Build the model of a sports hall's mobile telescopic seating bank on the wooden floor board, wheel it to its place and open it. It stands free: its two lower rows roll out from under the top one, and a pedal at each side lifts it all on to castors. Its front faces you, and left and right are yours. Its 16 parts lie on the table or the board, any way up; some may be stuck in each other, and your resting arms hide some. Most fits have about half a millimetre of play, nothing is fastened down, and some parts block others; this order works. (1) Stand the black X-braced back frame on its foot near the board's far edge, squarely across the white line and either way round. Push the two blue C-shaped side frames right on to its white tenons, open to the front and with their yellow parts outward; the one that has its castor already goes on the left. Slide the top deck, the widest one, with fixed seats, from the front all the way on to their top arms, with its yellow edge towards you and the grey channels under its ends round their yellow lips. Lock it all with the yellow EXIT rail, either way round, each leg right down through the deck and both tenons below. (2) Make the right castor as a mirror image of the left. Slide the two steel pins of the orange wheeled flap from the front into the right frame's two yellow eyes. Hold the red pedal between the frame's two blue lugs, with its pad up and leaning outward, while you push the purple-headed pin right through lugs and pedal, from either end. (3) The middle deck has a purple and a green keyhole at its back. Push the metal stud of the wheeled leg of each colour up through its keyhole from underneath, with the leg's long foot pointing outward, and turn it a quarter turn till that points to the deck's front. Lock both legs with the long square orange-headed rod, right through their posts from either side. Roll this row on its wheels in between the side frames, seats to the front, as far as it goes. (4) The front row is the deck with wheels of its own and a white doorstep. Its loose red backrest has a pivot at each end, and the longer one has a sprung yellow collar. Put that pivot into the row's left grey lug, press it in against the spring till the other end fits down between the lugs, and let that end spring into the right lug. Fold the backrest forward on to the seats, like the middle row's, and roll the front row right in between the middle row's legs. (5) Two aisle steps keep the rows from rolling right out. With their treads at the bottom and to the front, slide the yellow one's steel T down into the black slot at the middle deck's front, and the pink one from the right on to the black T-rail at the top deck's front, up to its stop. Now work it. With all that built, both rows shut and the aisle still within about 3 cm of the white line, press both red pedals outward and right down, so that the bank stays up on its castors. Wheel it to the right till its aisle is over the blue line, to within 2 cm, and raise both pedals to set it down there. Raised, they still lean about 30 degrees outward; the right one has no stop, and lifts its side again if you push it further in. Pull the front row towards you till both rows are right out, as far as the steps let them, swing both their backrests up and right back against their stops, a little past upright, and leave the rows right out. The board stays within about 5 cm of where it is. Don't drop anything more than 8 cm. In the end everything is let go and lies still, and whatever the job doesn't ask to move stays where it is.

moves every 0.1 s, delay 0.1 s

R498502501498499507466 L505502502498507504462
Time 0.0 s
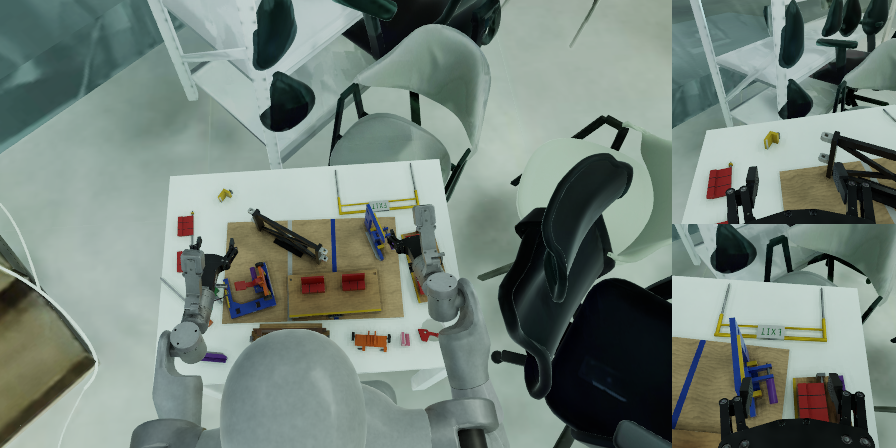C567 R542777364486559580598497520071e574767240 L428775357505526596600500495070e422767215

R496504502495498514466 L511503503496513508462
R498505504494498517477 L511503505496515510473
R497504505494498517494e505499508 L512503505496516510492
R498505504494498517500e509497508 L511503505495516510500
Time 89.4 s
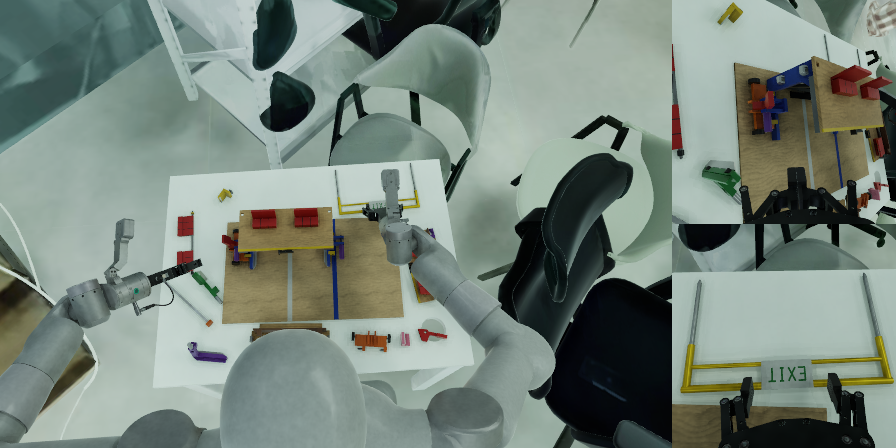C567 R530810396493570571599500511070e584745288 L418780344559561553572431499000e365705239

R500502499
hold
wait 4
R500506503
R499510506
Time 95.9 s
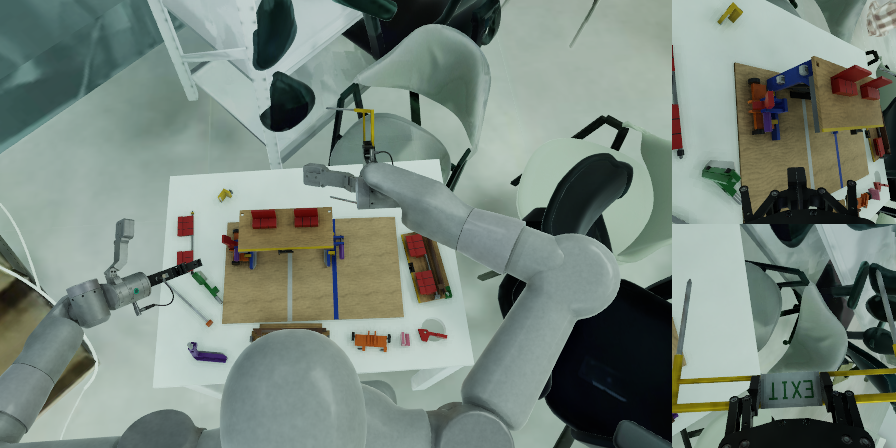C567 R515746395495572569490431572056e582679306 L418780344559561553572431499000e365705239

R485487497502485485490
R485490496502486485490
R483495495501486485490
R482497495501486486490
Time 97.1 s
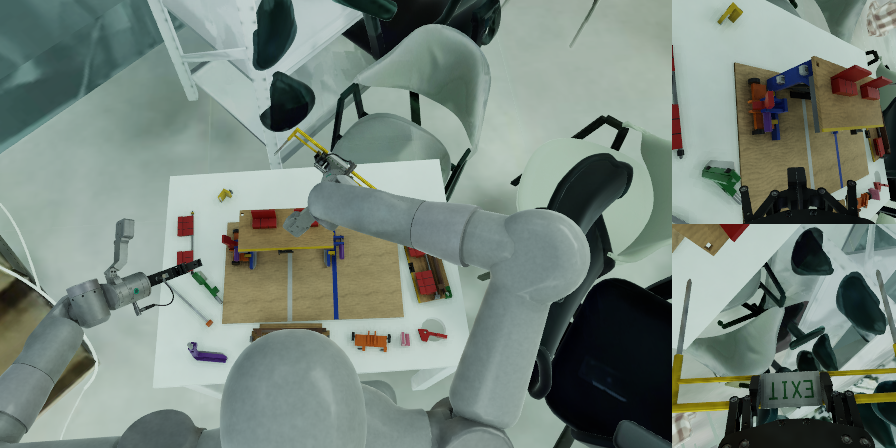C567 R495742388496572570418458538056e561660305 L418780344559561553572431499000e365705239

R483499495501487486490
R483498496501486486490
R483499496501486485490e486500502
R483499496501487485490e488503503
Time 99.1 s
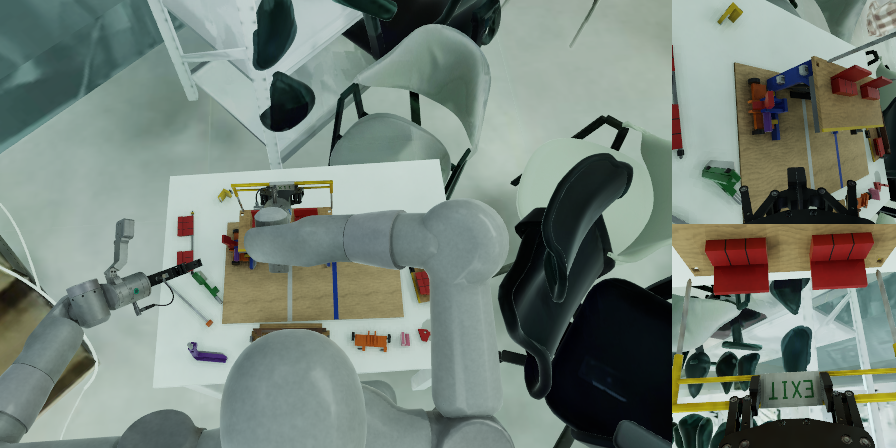C567 R468751378497570571400500496056e539668311 L418780344559561553572431499000e365705239

R499505500
R501502501
hold
hold
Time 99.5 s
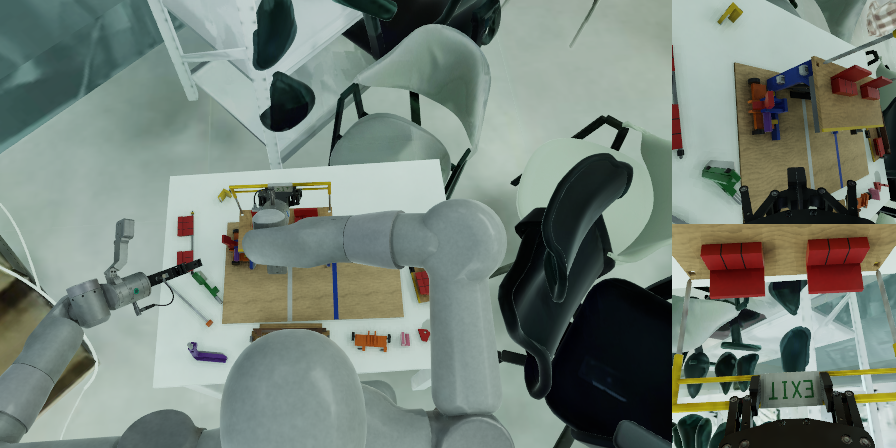C567 R467752378497570571400499496056e540671312 L418780344559561553572431499000e365705239

hold
R499503501
R498506500
R498505500
R499506500
R499507500
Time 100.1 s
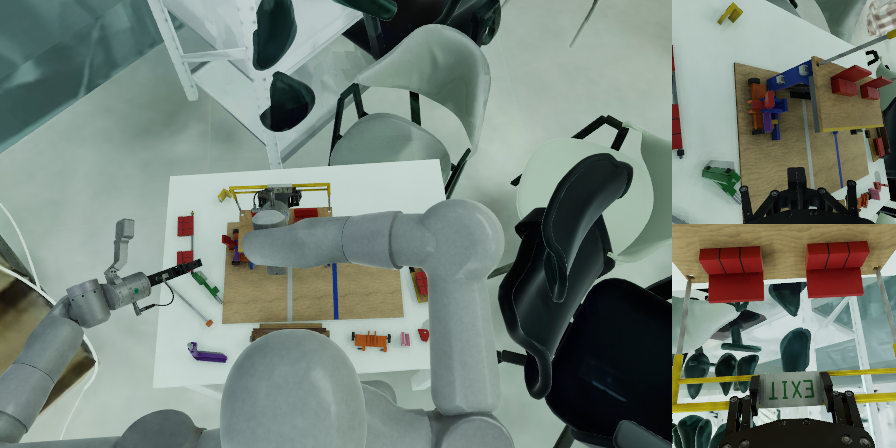C567 R467754378497571571400499496056e539672312 L418780344559561553572431499000e365705239

R499507500e501509504
R499507500e502510504
R500509499
R500506500
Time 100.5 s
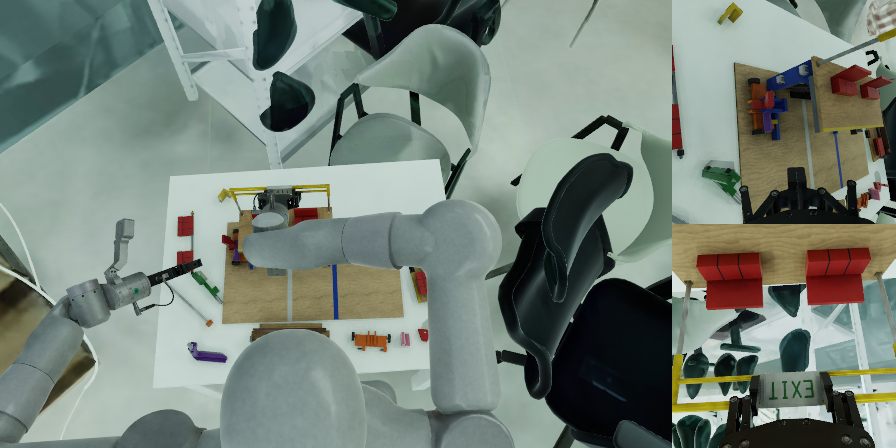C567 R467757378497570571400500496056e539674313 L418780344559561553572431499000e365705239

R500506500
R500508500
R500507500
R500507500
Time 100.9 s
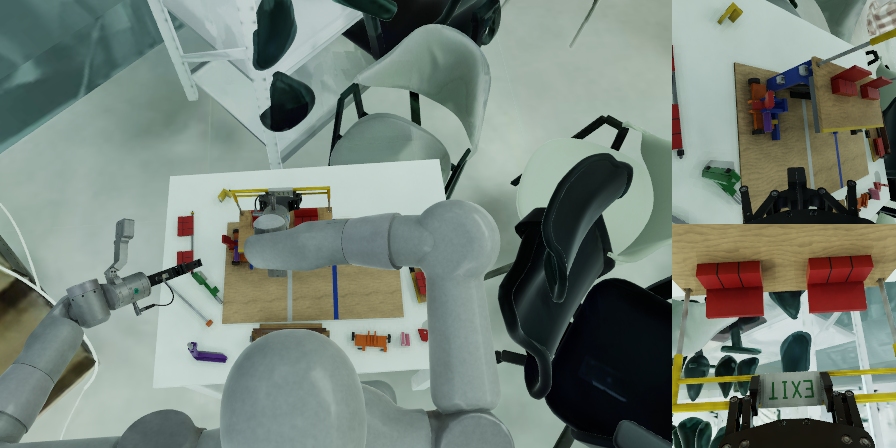C567 R467759378497571571400499496056e539676314 L418780344559561553572431499000e365705239

R500507500e501509503
R499506500e502510503
R500507500
R500508500
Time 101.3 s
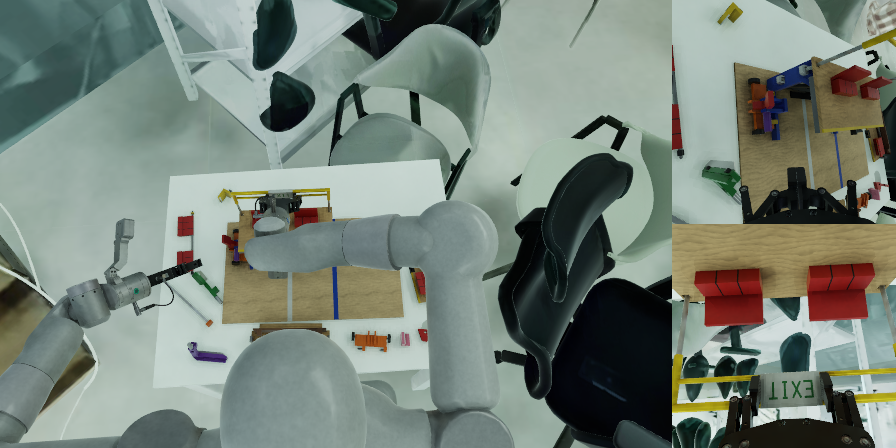C567 R467761378497570571400500496056e539678315 L418780344559561553572431499000e365705239

R500506500
R500507500
R500508500
R500507500
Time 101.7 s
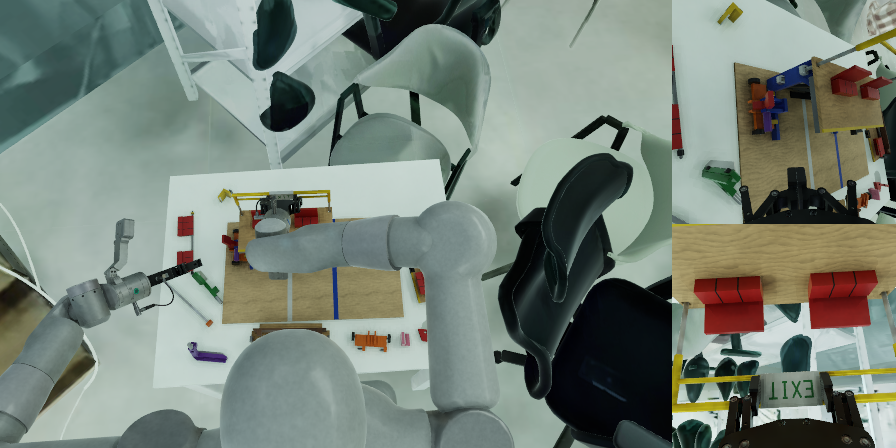C567 R467763378497571571400499496056e539680315 L418780344559561553572431499000e365705239

R500506500
R500507500
R499507500e501509502
R499507500e501510503
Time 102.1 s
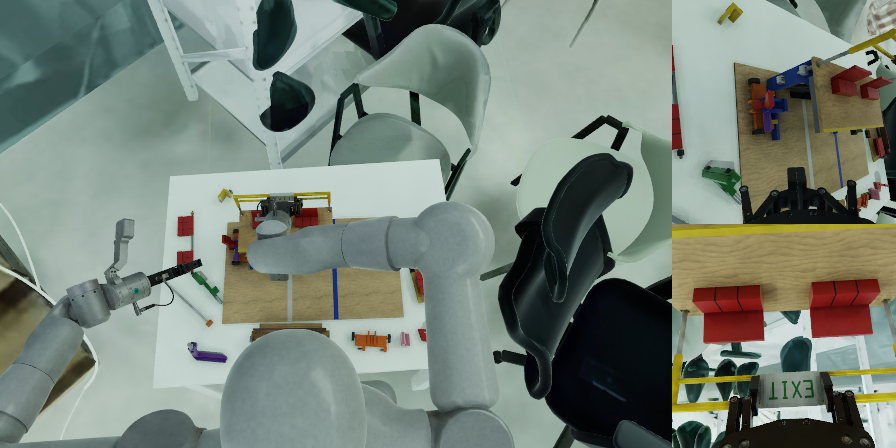C567 R467765378497570571400500496056e539681315 L418780344559561553572431499000e365705239

R500508499
R500506500
R500507500
R500508500
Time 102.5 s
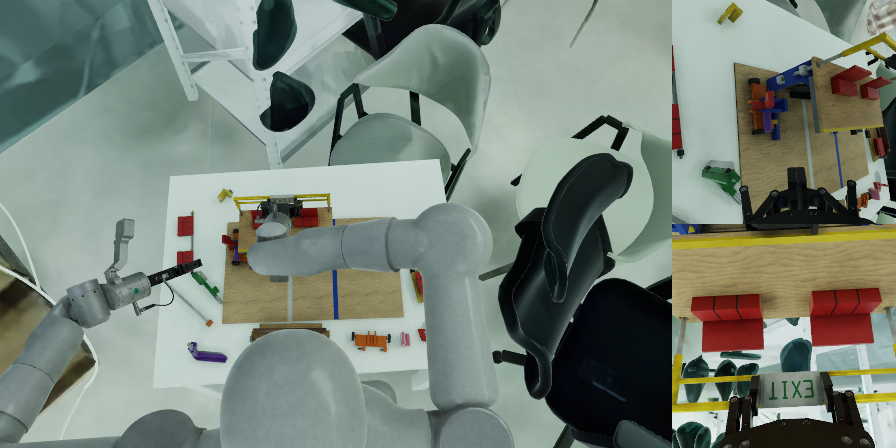C567 R467768378497571571400500496056e539684316 L418780344559561553572431499000e365705239

R500506500
R500506500
R500508500
R500507499
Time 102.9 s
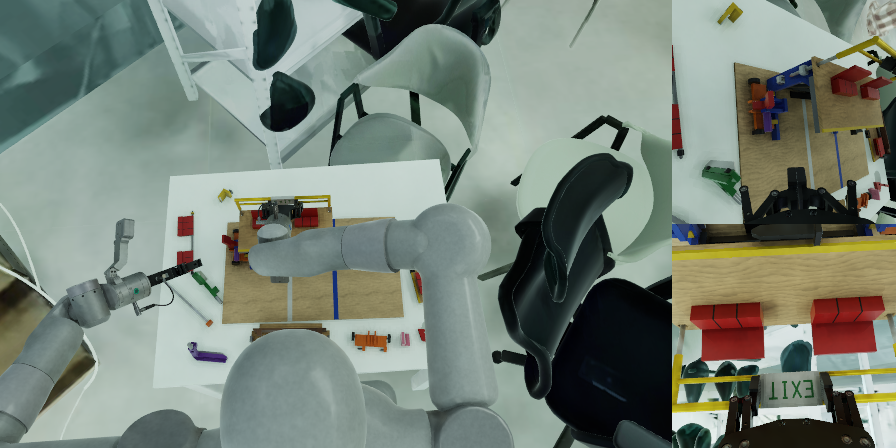C567 R467770378497571571400499496056e539685316 L418780344559561553572431499000e365705239

R499507499e501510502
R499508500e501511502
R500508500
R500503500
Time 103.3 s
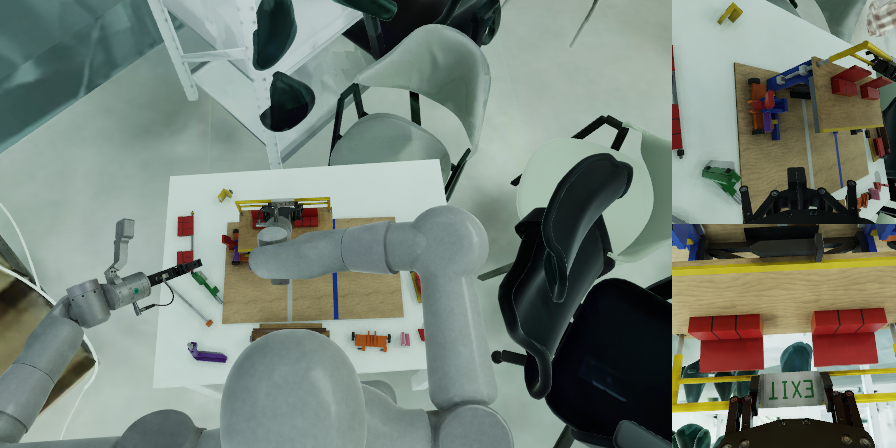C567 R467773378497570571400500496056e539688317 L418780344559561553572431499000e365705239

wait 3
R500501500
R499501499
R499501499500500500514
R499501499500500500509
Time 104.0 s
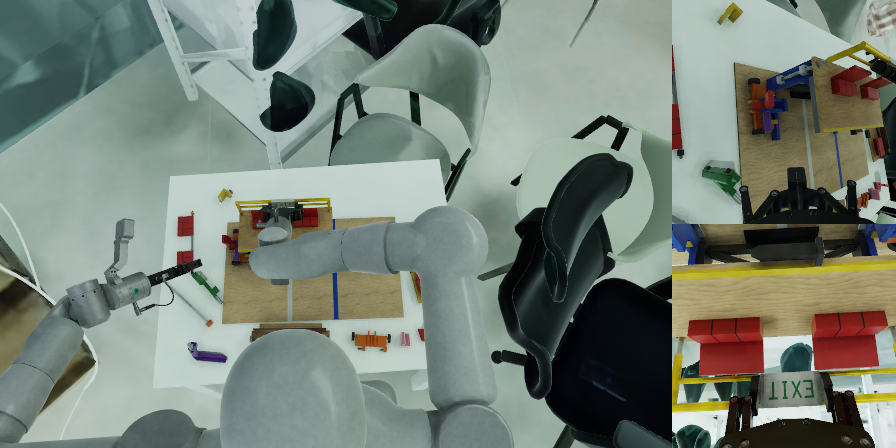C567 R467773378497570571400500496056e539688317 L418780344559561553572431499000e365705239

R499501499500499500507
hold
hold
hold
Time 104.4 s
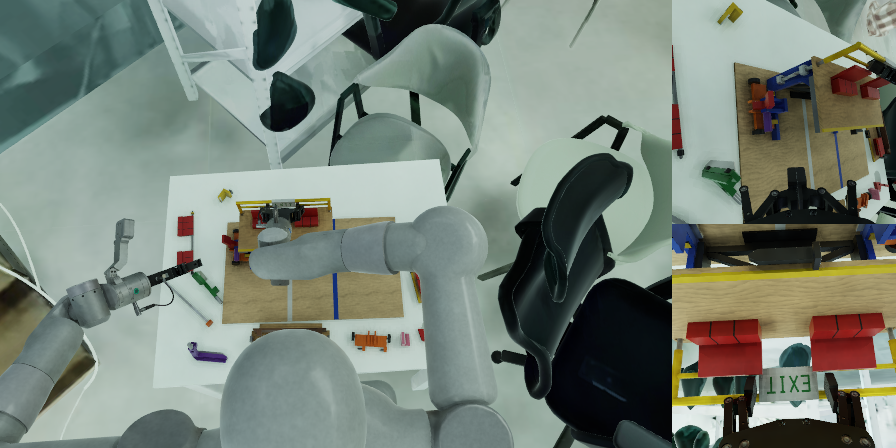C567 R466773378496570571400499495064e539689317 L418780344559561553572431499000e365705239

R501499498
R501499496
R501499495
R501499494
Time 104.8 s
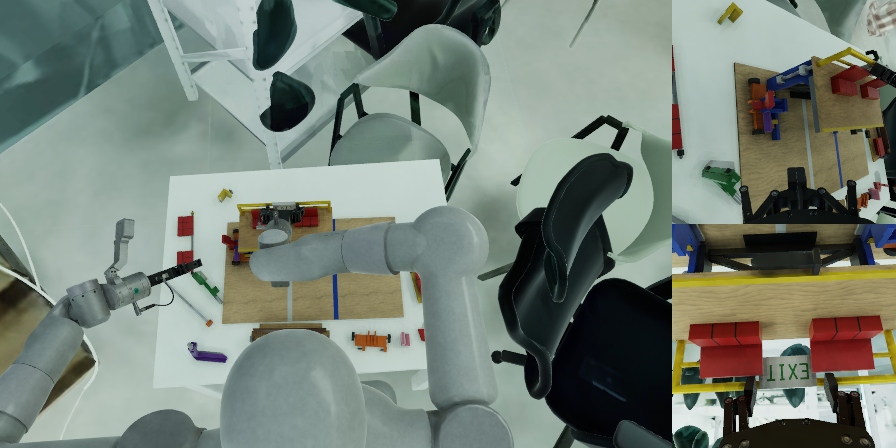C567 R466773376496571571400500495064e539688317 L418780344559561553572431499000e365705239

R501496492
R500493490
R500486485
R500480481
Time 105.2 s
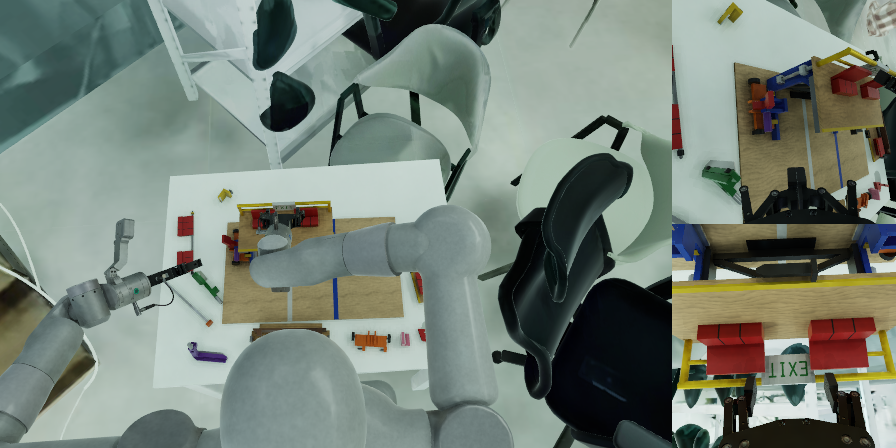C567 R467771372496571571400500495064e540686317 L418780344559561553572431499000e365705239

R500485489
R500494497
hold
hold
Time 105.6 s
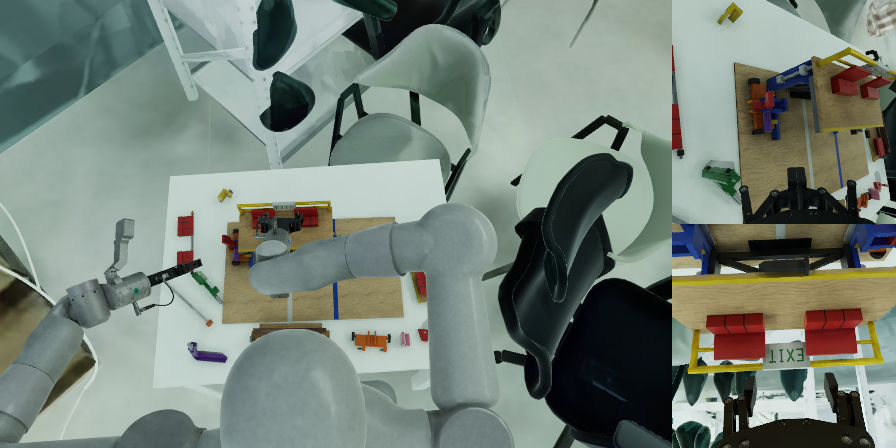C567 R467767369496570571400500495064e542683316 L418780344559561553572431499000e365705239

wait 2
R515500498498500500460 L498500499503503502537
R530500495496500499460 L497500499507505504537
R538499495494499499462 L495501499508505505529
R525499497496499500482 L497501498505504504510
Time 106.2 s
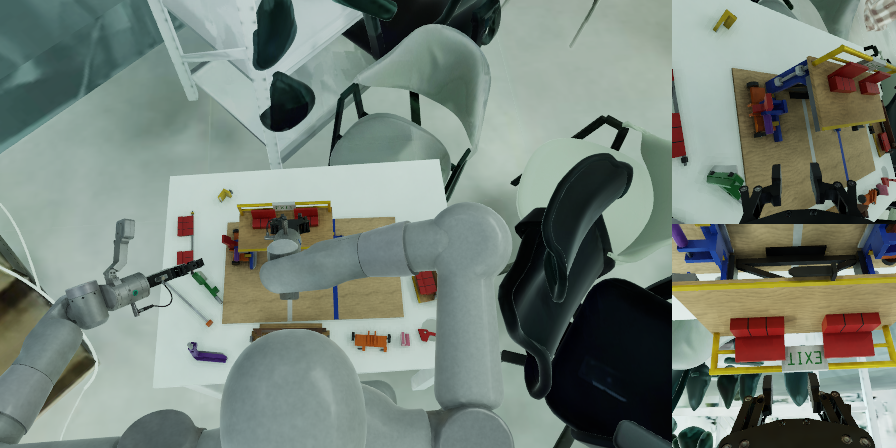C567 R474768367496573568400500494028e547682316 L417780344559560554575434491031e365705239

R526500498497500500492e519486494 L498500498505504503500
R531503495495499499500e522484492 L497500498507505504500
R538500497495499498500 L496501497507506505500
R525500498 L498501498505504503500
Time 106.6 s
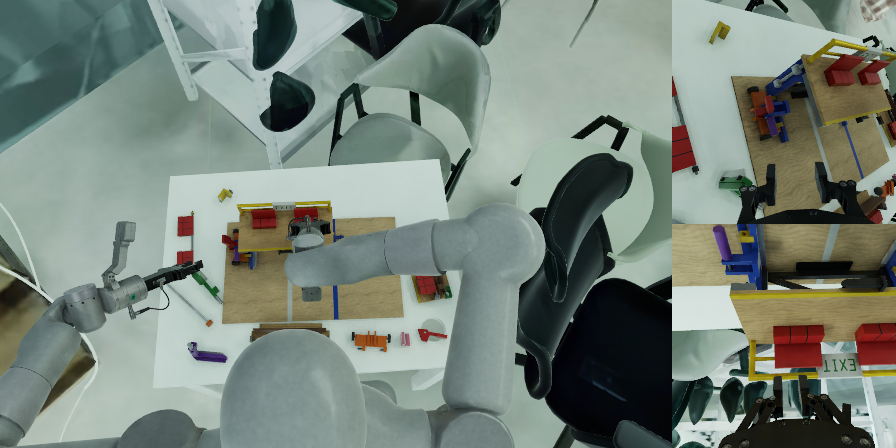C567 R486769365496578563400501492015e557677314 L416780343560559555578440479036e365704238

R524505497497500499500 L497501499505504503500
R529510495496499499500 L496502498507505505500
R536512495495499499500 L495502499508505506500
R524507497496499500500 L497502498505504503500
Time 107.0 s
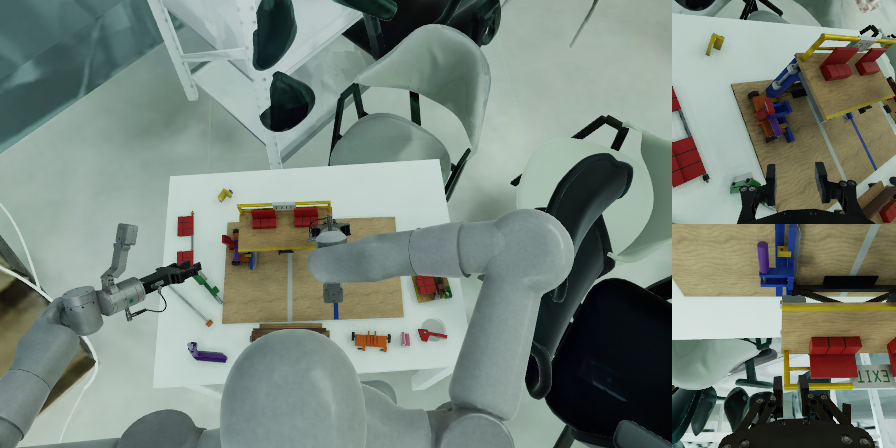C567 R497771364497581558400502491015e567676312 L414780343559558556580448469036e365704237

R523509497497499500500 L498503498505504503500
R528513495496499499500 L496505498507505505500
R535517494495500498500 L496506498507506505500
R523510497497500499500 L496505498504504503500
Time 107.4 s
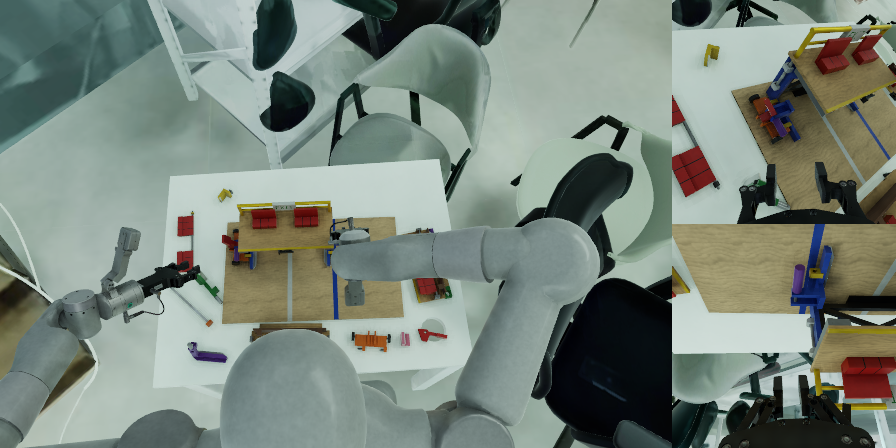C567 R509777362497585553401503489015e577677308 L413782342560556557580458457036e365704237

R523511496497499500500e522512492 L497506499505504503500
R527513495496498500500e527515489 L498508499507505504500
R534519493494500500500 L497510498508506505500
R522513495496500499500 L498507498505504503500
